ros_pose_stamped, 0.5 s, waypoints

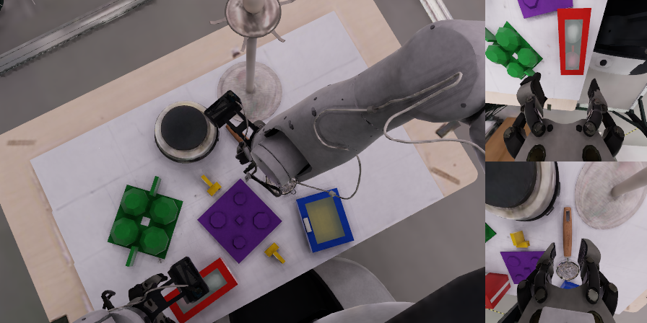R 414 -95 62, 35 9 -93, 26 -97 0, 44. L 198 190 135, 4 -26 -97, -99 -13 0, 83. Camera 230 20 1024, 16 -8 -98, -46 -89 0
right_pose: {position: {x: 0.4141, y: -0.0948, z: 0.0616}, orientation: {x: -0.975, y: -0.127, z: -0.182, w: 0.022}}
right_gripper: {position: 0.0443}
left_pose: {position: {x: 0.1985, y: 0.1903, z: 0.1352}, orientation: {x: 0.745, y: -0.654, z: 0.098, w: 0.085}}
left_gripper: {position: 0.0829}

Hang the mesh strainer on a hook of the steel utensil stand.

right_pose: {position: {x: 0.4266, y: -0.0908, z: 0.0163}, orientation: {x: -0.975, y: -0.127, z: -0.182, w: 0.022}}
right_gripper: {position: 0.0447}
left_pose: {position: {x: 0.1985, y: 0.1906, z: 0.1351}, orientation: {x: 0.745, y: -0.655, z: 0.099, w: 0.085}}
left_gripper: {position: 0.0842}
